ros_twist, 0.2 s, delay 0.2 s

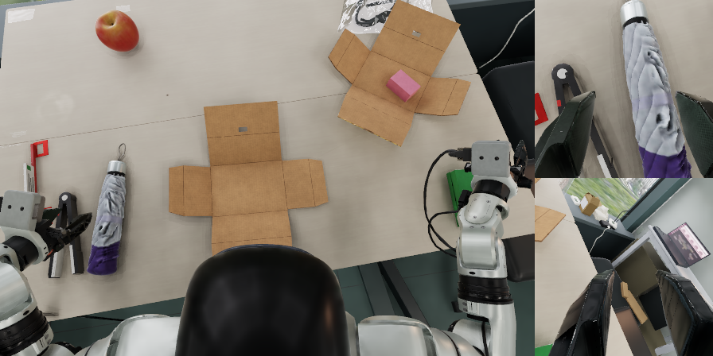R 309 -423 147, 82 -55 -15, -32 -67 67, 31. L 192 357 99, 66 -15 -73, -15 -99 7, 58. Camera 76 3 671, 31 0 -95, 0 -100 0

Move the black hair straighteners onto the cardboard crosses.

right_twist: {linear: {x: -0.002, y: 0.027, z: -0.022}, angular: {x: -0.20, y: 0.22, z: 0.36}}
right_gripper: {position: 0.032}
left_twist: {linear: {x: -0.047, y: 0.067, z: -0.068}, angular: {x: 0.05, y: 0.20, z: 0.44}}
left_gripper: {position: 0.058}
